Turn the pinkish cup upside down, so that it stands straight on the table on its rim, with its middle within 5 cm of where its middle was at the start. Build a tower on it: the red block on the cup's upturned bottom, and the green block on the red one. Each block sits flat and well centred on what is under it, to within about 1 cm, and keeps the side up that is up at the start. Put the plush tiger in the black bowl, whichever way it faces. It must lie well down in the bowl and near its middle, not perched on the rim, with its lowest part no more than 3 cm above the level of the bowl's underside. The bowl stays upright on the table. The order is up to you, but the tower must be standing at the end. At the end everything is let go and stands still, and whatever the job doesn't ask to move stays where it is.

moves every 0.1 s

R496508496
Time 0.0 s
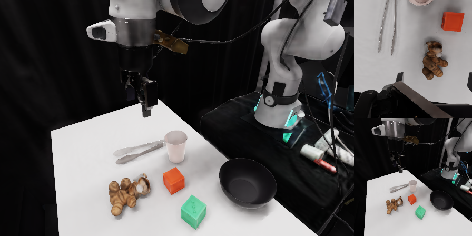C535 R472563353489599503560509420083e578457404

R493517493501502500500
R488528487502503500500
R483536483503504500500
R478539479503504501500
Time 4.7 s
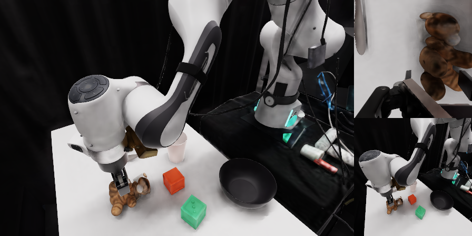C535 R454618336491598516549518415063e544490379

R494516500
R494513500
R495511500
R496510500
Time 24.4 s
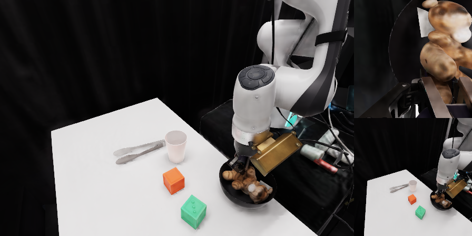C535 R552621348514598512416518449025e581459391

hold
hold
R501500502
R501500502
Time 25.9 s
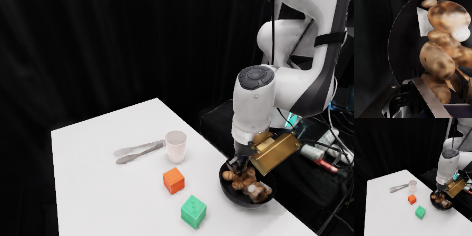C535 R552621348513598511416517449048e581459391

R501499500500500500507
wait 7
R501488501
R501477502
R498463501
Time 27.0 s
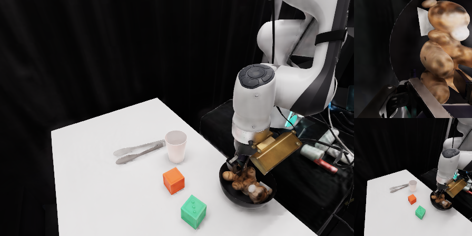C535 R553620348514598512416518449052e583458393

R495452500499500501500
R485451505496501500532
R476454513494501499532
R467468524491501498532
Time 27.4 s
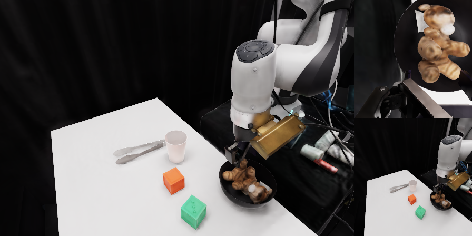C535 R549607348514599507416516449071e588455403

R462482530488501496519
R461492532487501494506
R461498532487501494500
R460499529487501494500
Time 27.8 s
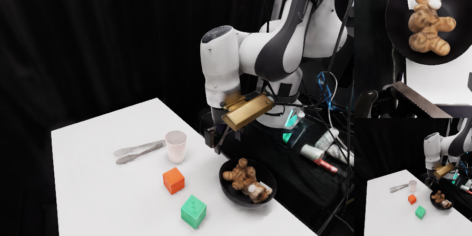C535 R539604356519598496416514448083e589454409

R460499527487501495500
R458499526487501494500
R455499525487501494500
R452501525488501494500
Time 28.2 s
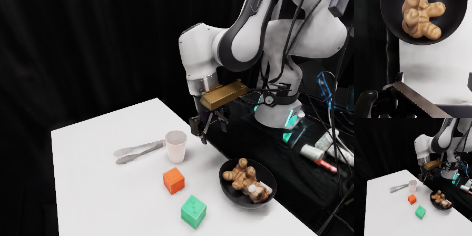C535 R530603365523595480415510447083e587454412

R450504526488501494500
R449506527489501494500
R448508528489501493500
R447509529489500493500
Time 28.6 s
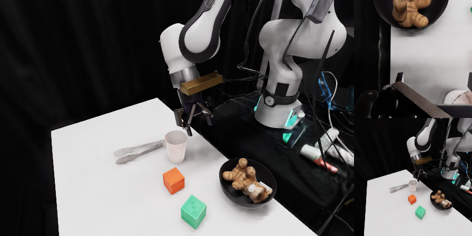C535 R518601374528589464415506448083e579456411

R446509529489500494500
R446510530489500494500
R447510531489500494500
R448510531488500494500
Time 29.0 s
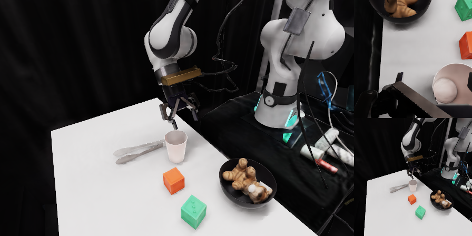C535 R507600381532583454415504448083e569460408

R450511530489500494500
R459511524492500495500
R464513521493500495500
R469513517494500496500
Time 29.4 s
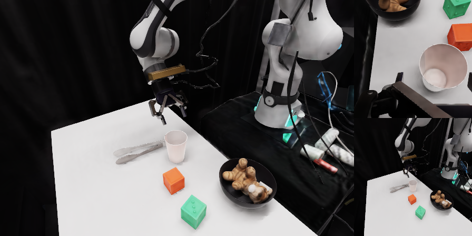C535 R496601388535574443414502449083e556467407

R472512516494500496500
R475511515494499496500
R478511514495499497500
R481511511496499497500
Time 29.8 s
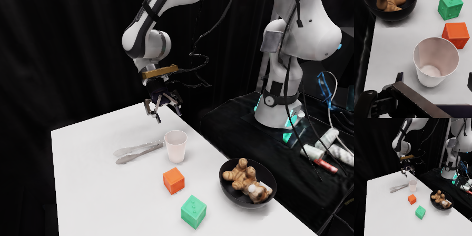C535 R491601391537569438414501449083e549472408

R484512509496500497500
R485513508495500497500
R485514509494500496500
R485516510493500496500
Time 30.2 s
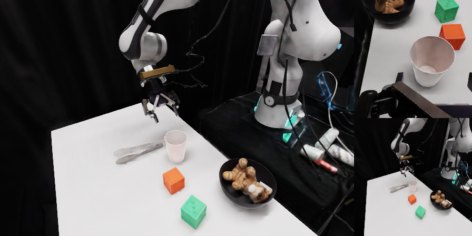C535 R490602392538566435414500449083e546475409

R486515509495500497500
R489515508497499498500
R491512506
R492510504
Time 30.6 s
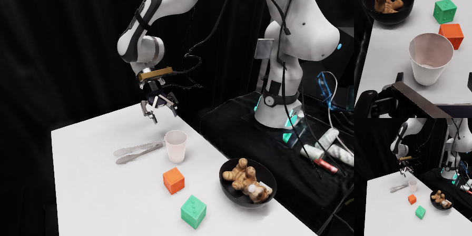C535 R488603393539562432414499449083e542479410

R493508504
R493508504
R494508505
R496507504
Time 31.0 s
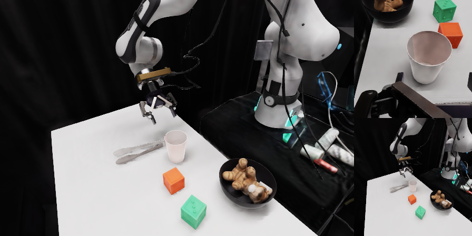C535 R487604394540562432414499449083e541480410

R498505503
R499502501
hold
R500497499
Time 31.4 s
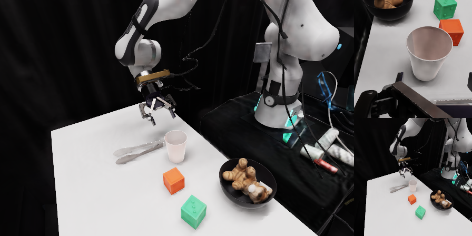C535 R486606395541561432414500449083e539482410

R501497499
R501497499
R502497499
R502497499
R502497499
R502497499
R502497499
R506505493
R510512487
R515522480
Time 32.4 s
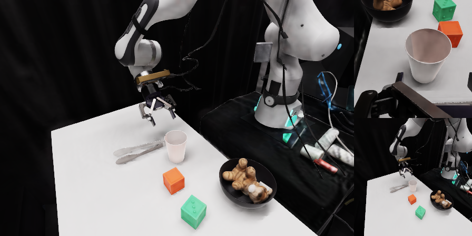C535 R487606393540561432414499449083e539482410

R519529475
R520533474
R519533475
R514527484
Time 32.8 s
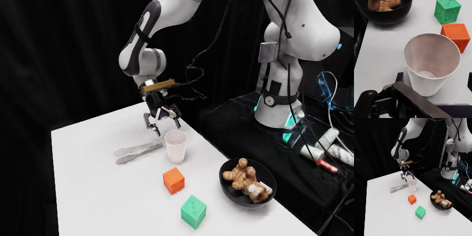C535 R492613384541560431414499449083e539482407

R511525488
R509523490
R508522491
R508522492
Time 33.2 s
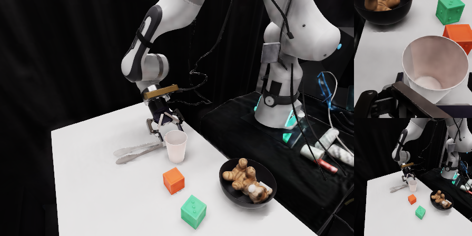C535 R494616380540560431414499449083e539483405

R507521493
R506520494
R506519495
R506519495
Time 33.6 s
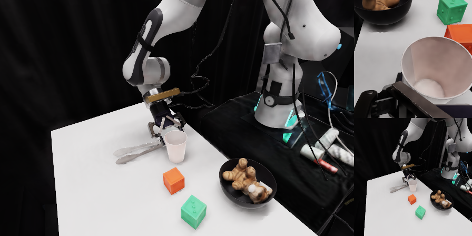C535 R496618378540560431414499449083e539483404

R506519495
R505517496
R504516498
R503514500
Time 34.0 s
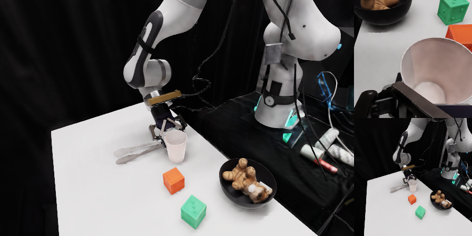C535 R497620376541560431414500449083e539484404

R502513501
R502512502
R502512502
R502511501
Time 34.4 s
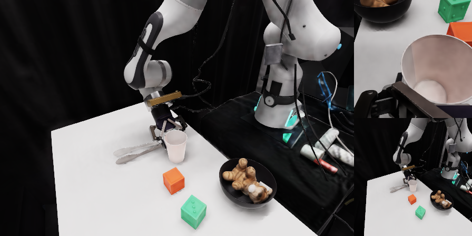C535 R497621377540561432414499449083e538484403

R501508500
R500504500
hold
R498499500
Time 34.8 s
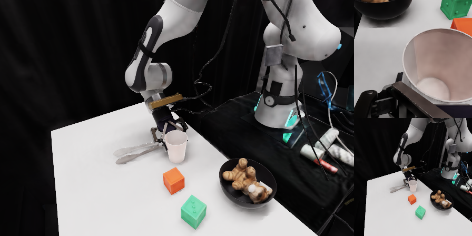C535 R497623377540562432414500449083e538485403

R498498500
R498498500
R498498500
R498498500
R498498500
R498498500
R499498500
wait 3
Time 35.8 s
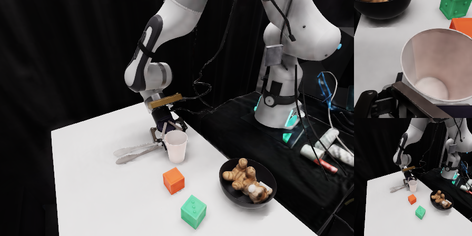C535 R497623376540562432414499449083e538485403

R500499501500501500460
R500499501500501500460
R500499501500500500460
R500499501500500500460
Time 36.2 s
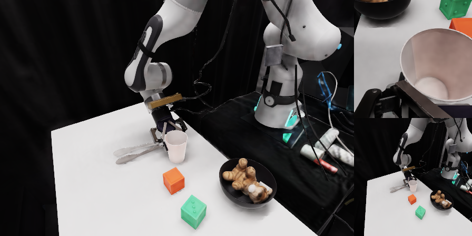C535 R497623376540562432414499449077e538485403

R500499501500500500460
R500499501500500500460
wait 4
R501489500503500502490
R500479500507500505490
R501479501514500509490
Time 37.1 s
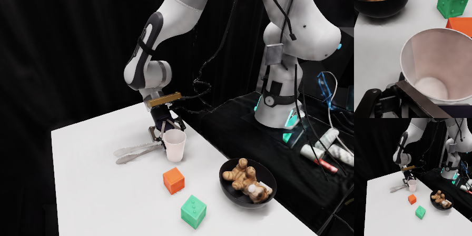C535 R495621377537565433414498449077e540483402

R506481501520500511490
R512486500524499512490
R515490500526499512490
R515493501526499512490
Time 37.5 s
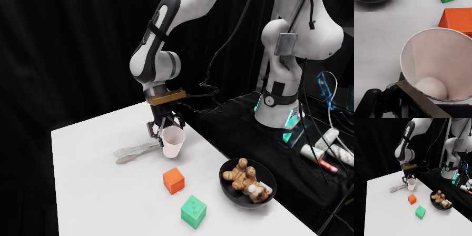C535 R493618377528580447413497450077e549474399

R514495503526499513490
R512498505526499513490
R510499505525499513490
R509501505525499513490
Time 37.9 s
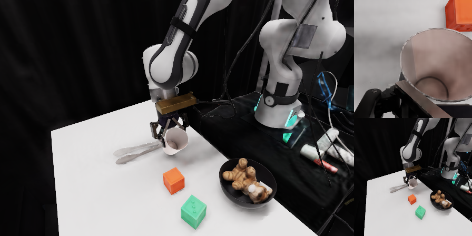C535 R494618377514595473414498449077e561467395

R507503505525499514490
R506505504524499514490
R506506503524499514490
R505507502524499514490
